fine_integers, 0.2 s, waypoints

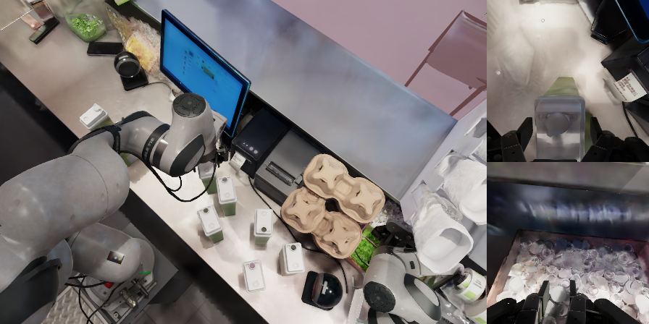R 620 -260 67, 75 -1 -67, 5 -100 7, 27. L 357 304 168, 0 0 -100, 81 -59 0, 71. Camera 155 -29 1106, 28 26 -92, 67 -74 0
61988,-25979,6723,28243,1198,12624,2739,35677,30403,16757,-27997,-14195,-26,7091

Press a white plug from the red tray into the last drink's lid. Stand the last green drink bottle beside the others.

62080,-25864,6726,28308,1154,12652,11,35677,30404,16757,-27986,-14210,-14,3115
